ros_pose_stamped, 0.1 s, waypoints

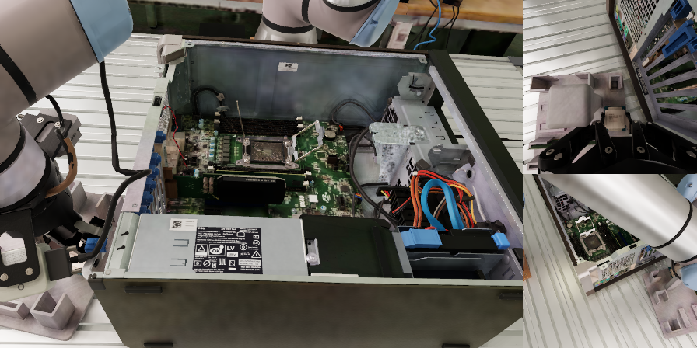R 540 -297 41, -16 6 -99, 27 96 2, 44. Camera 810 -105 492, -67 7 -73, 2 100 8
pose: {position: {x: 0.5399, y: -0.2968, z: 0.0410}, orientation: {x: -0.133, y: -0.988, z: -0.019, w: 0.081}}
gripper: {position: 0.0443}

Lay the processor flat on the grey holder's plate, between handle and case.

pose: {position: {x: 0.5391, y: -0.2960, z: 0.0382}, orientation: {x: -0.133, y: -0.988, z: -0.019, w: 0.082}}
gripper: {position: 0.0336}
